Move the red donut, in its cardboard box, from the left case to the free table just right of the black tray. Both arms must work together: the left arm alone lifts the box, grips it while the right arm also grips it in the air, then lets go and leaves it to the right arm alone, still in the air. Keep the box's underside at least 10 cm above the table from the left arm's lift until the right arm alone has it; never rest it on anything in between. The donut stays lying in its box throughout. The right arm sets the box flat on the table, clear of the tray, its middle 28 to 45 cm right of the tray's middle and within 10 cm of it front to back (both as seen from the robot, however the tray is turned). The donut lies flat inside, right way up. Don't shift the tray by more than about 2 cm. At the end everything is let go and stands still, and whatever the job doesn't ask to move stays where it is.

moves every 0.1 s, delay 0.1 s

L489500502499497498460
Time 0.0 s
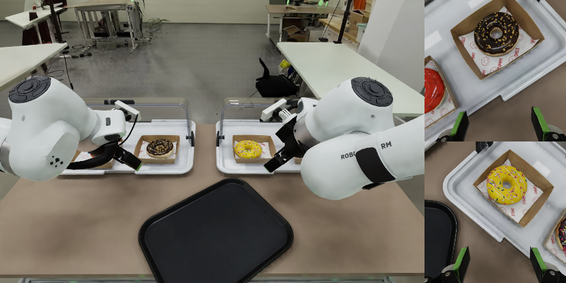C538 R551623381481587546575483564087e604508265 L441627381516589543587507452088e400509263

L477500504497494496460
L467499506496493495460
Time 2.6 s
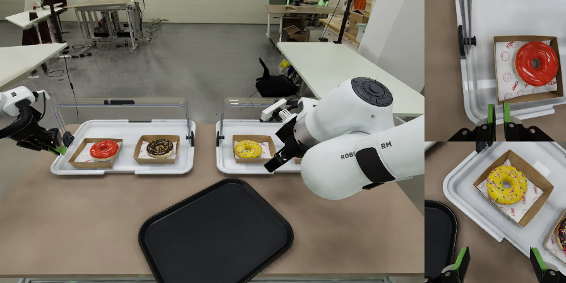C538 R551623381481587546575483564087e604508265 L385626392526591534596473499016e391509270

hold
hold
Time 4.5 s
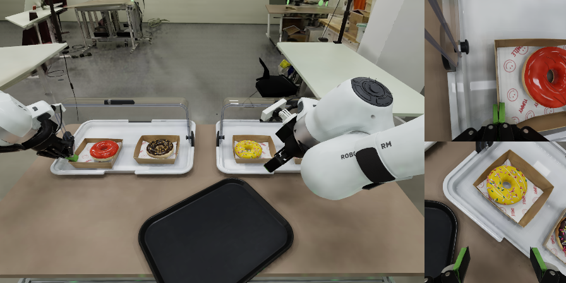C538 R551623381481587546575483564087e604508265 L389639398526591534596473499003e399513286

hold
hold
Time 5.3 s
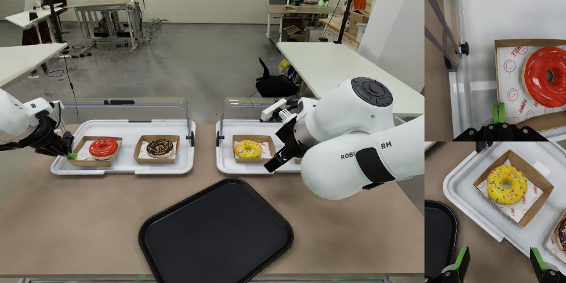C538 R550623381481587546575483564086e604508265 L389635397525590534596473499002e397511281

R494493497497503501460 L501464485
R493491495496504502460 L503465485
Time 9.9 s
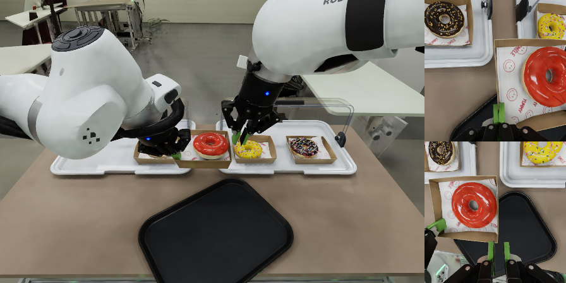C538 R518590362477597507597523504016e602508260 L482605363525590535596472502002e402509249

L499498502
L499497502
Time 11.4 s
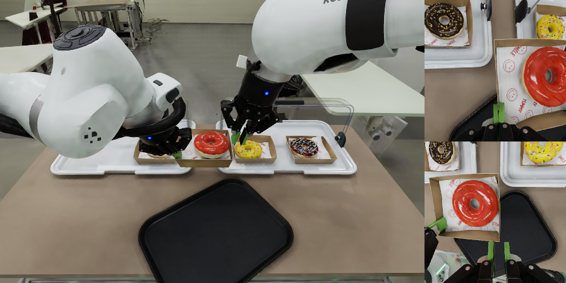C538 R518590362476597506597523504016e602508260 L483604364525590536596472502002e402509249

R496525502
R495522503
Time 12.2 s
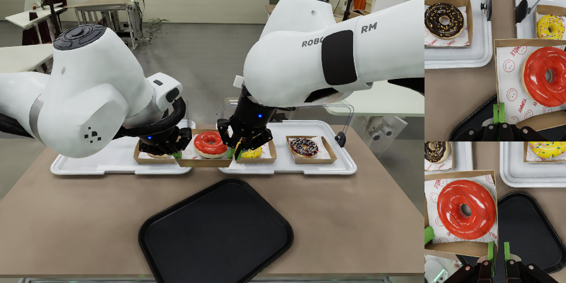C538 R516602362475596506597525503016e600508264 L483604364525590536596472502002e402509249

R497508501
R498508501
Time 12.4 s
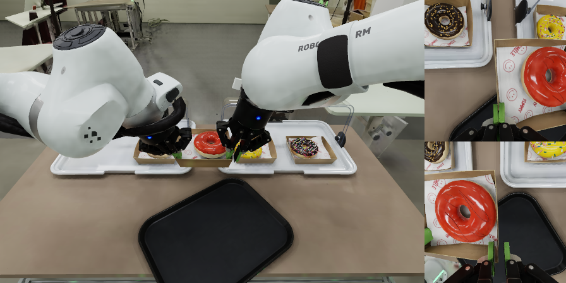C538 R515604362475597506597525503016e600508265 L483604364525590536596472502002e402509249

R498505501500500500484
R499503502500500500484
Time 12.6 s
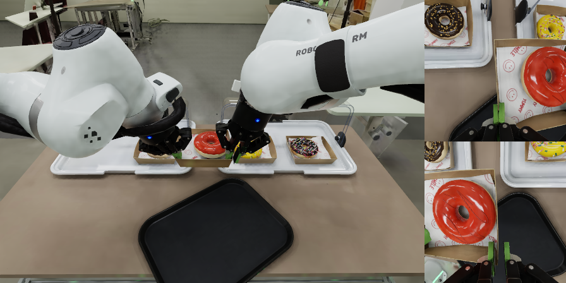C538 R515605362475597506597525503015e600508265 L483604364525590536596472503002e402509249

R499501502500500501486
R499501502500500500495
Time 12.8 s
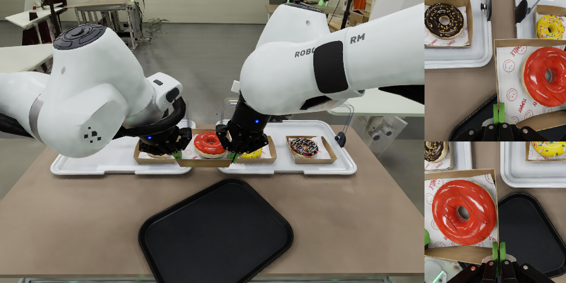C538 R515605362474596506597525503003e600508265 L483604364525590536596472503002e402509249

R500502502
R500502502
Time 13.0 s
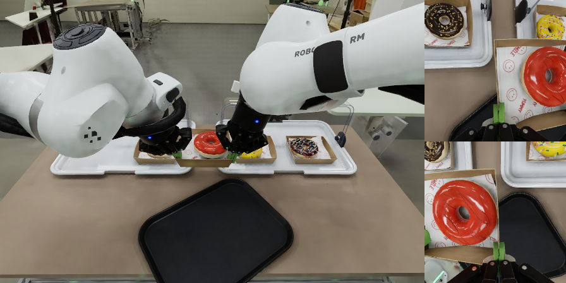C538 R515605362474596506597526503002e599508265 L483604364525590536596472503002e402509249

R500502502
R500501502
R500501502
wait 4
L500500499500499500514
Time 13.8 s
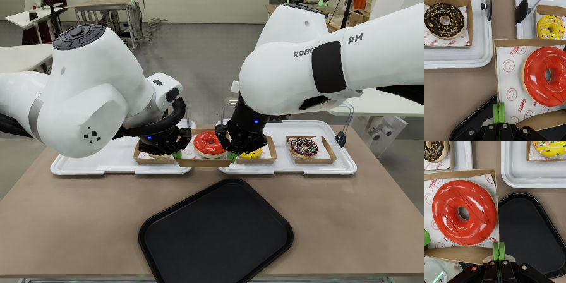C538 R515606362474596506597526503002e599508266 L483604364525590536596472503002e402509249

L500500499500499500514
L500499499500499500512
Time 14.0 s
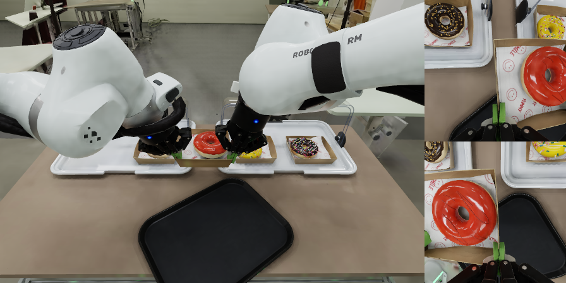C538 R515606363475597506597525503002e599508266 L483604364525590536596472503009e402509249

hold
L497493497
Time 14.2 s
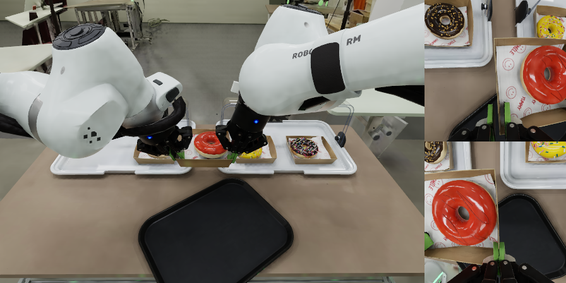C538 R515606363475597506597525503002e599508266 L483604364525590536596472503016e402509249

L495486494
L492474490
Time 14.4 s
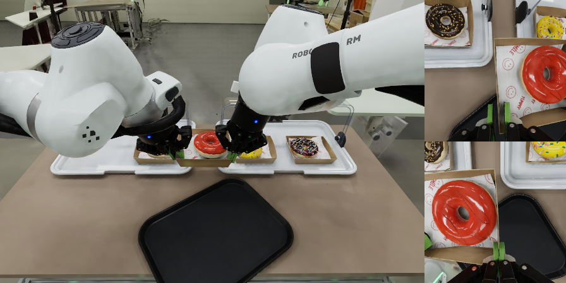C538 R515606363475597506597525503002e599508266 L482602363525590536596472503016e402510247

L491468487
L494477491
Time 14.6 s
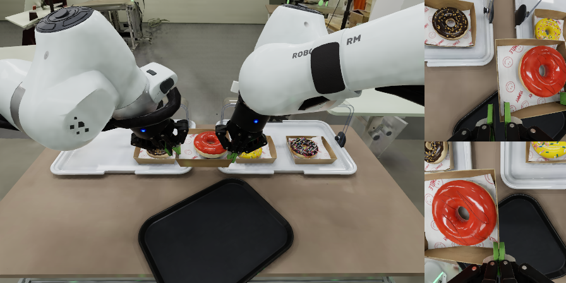C538 R515606363475597506597525503002e599508266 L480596361525590537596472503016e400511243

R507501497 L493478493
R514502496500498500498 L493475495
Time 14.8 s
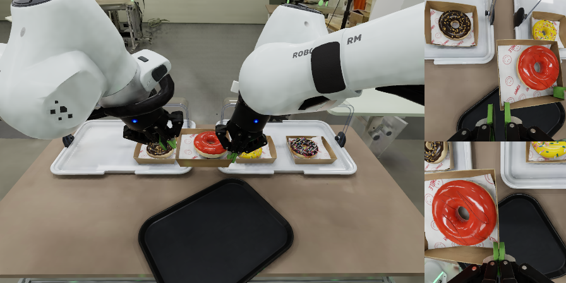C538 R515606363475597506597525503002e599508266 L479591360524590537596472503016e397512239

R514502497 L493475495
R521502496500498500498 L495483494
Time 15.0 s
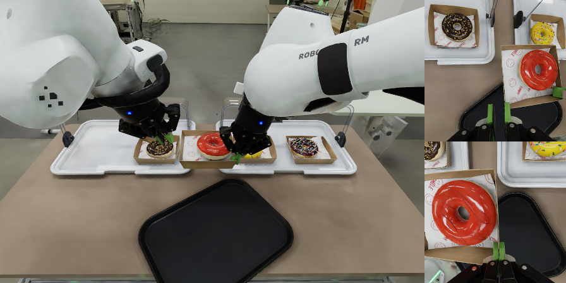C538 R518606362475597506597525504002e600508264 L477585359525590537596472503016e396512237

R529504493500497500498 L498492497
R535504492500496500498 L497490499
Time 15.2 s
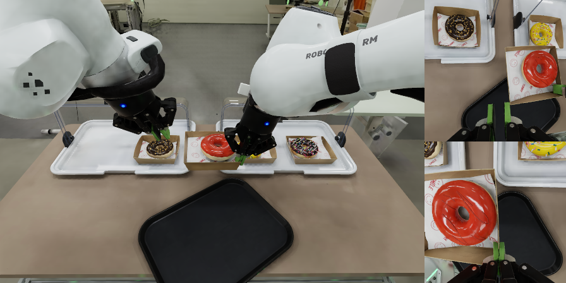C538 R522607361475597505597525506002e602508262 L476583358524590537596472503016e395513235

R533503491500496500498 L498492498
R532504492500496500498 L500498498
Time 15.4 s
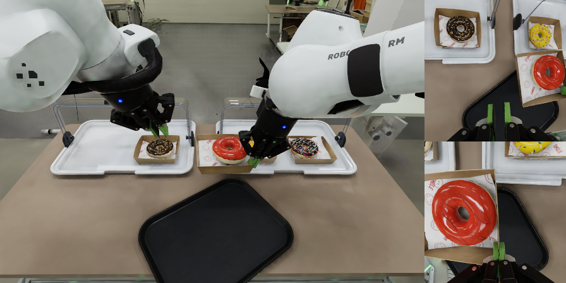C538 R529607359475597505596525509002e604508258 L476580358525590536596472504016e395513234

R536505492500496500498 L501502499
R523502494
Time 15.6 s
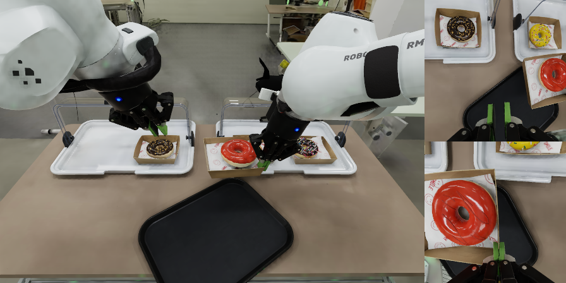C538 R536608358475597504596525511002e606509255 L475580358524590536596472503016e394513234

R521502494500497500498
R526504494500496500498
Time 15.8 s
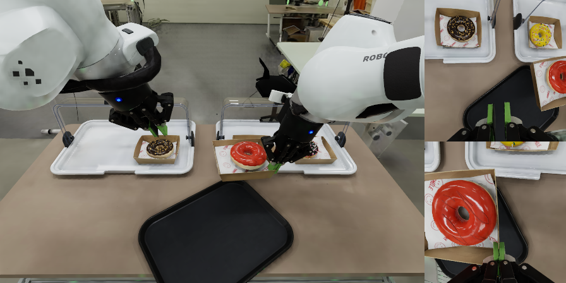C538 R541609357475597503596525513002e608509252 L475580358524590536596472504016e394513234

R538505492500496500498
R524502494
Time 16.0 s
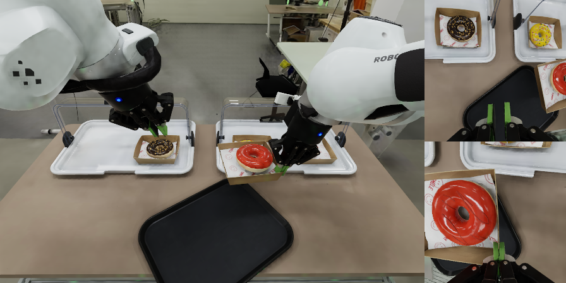C538 R547610355474597502596525516002e610509249 L475580358525590536596472504016e394513234

R521502494500497499498
R528504494500496499498
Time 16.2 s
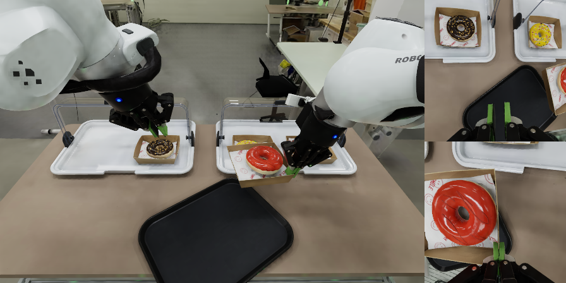C538 R551610354474597502595525518002e612510246 L476580357525590536596472504016e394513234

R539505492500496500498
R525502494
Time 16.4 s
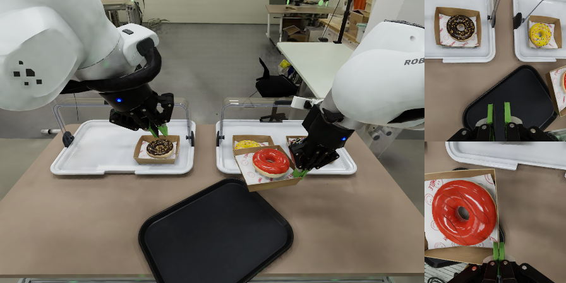C538 R558611353475597501595525521002e613511244 L476581357525590536596472504016e394513234

R521503494500498499498
R527504494500496499498
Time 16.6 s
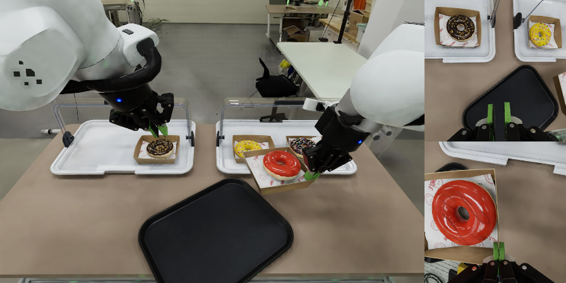C538 R563611351474597501594525522002e614512241 L476581357525590536596472504016e394513234

R539505492500496499498
R525502494
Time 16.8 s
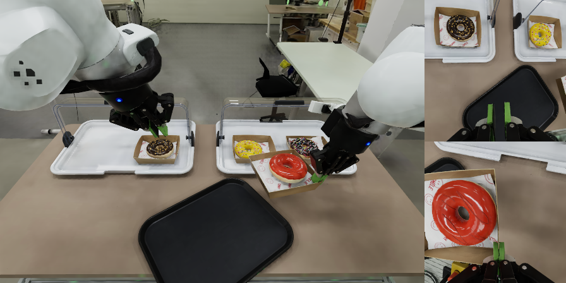C538 R569612350475597500594524525002e615512240 L476580358525590536596472504016e394513234

R521503494501497499498
R527504494500496499498
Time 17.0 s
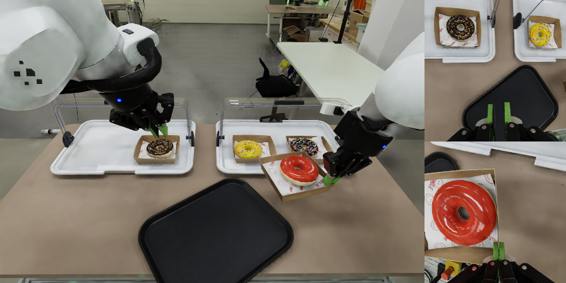C538 R574612349475597500593524527002e616513237 L476580358525590536596472504016e394513234

R539505491500496500498
R524502494
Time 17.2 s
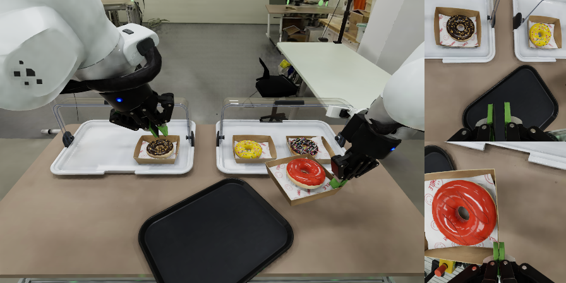C538 R580614348476597499593524529002e617514235 L476580358525590536596472504016e394513234

R520507495500497500498
R526512495500496499498
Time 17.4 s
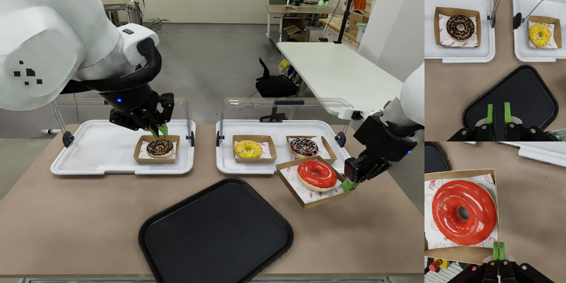C538 R585614346475597499592524531002e617515233 L476580358525590536596472504016e394513234

R535515495500497499498
R532517496500497500498
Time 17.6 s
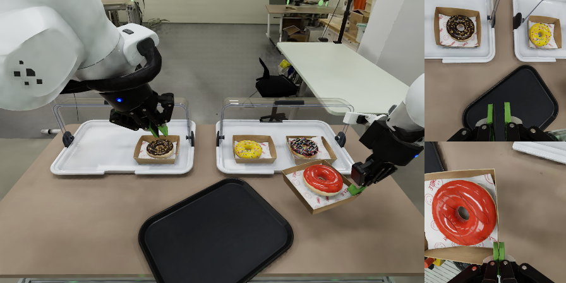C538 R591617345476597498591524533002e617515233 L476580358525590536596472504016e394513234

R528519496500497500498
R529522497500497500498
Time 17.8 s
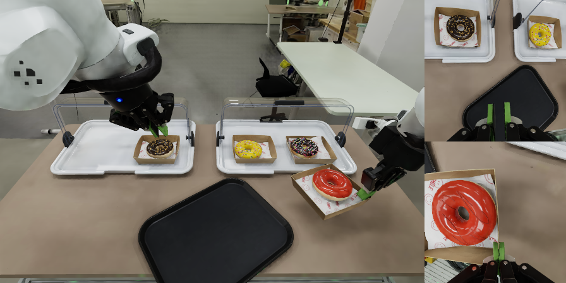C538 R596620344475597498590524535002e617515233 L476580358525590536596472504016e394513234

R529524498501497499498
R525524498
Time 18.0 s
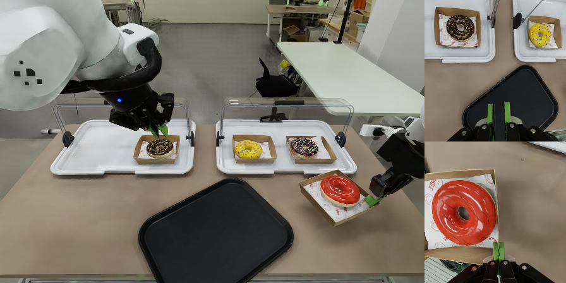C538 R602624344475597497590524537002e617514234 L476580358525590536596472504016e394513234

R523522498500498499498
R514513500
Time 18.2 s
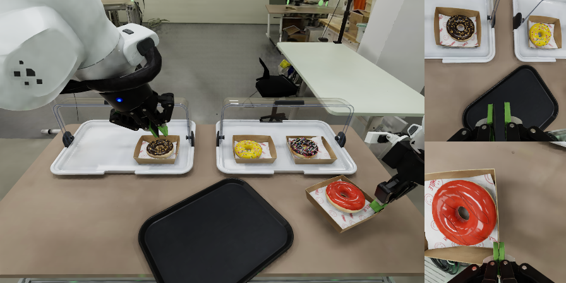C538 R607629343476597497589523539002e617514236 L476580358525590536596472504016e394513234

R508511501
R506513501
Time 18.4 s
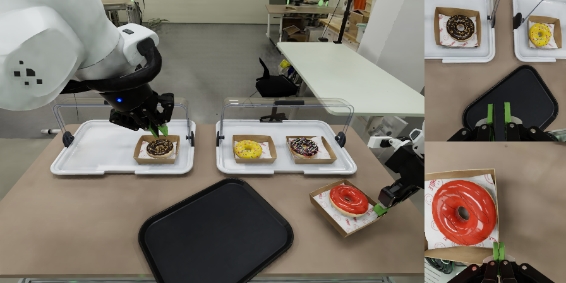C538 R609631343476597497589523539002e617513239 L476580358525590536596472504016e394513234

R507516500
R506514500
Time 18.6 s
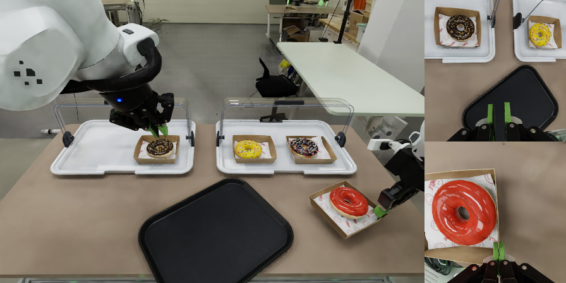C538 R610634343476597497589523539002e617512240 L476580358525590536596472504016e394513234

R504509500
R503507500
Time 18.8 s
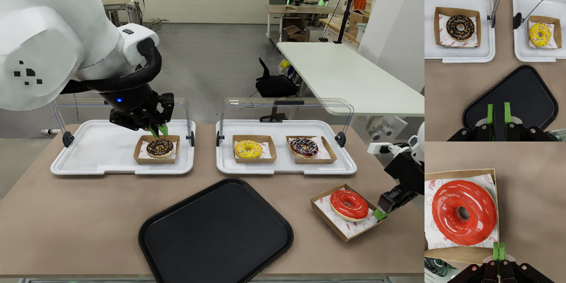C538 R611636343476597497589523539002e617512242 L476580358525590536596472504016e394513234

R503508501
R502509501
